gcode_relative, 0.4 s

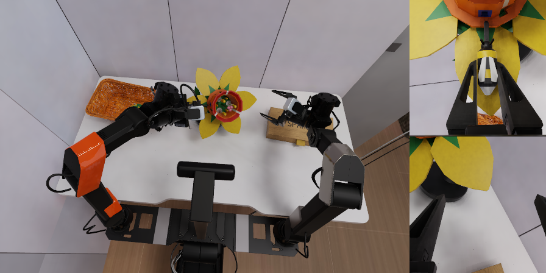R 400 -204 215, 52 83 -20, 81 -40 43, 88. L 347 61 234, 65 -50 -58, -71 -14 -69, 19. Camera -106 -4 889, 46 2 -89, 8 -100 1

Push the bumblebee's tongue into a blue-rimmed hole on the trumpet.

T1 G91 G1 X0.0 Y0.0 Z0.0 A0.0 B0.0 C0.0 S88.8
T2 G91 G1 X1.5 Y-8.5 Z-0.6 A0.1 B-0.3 C0.2 S4.7
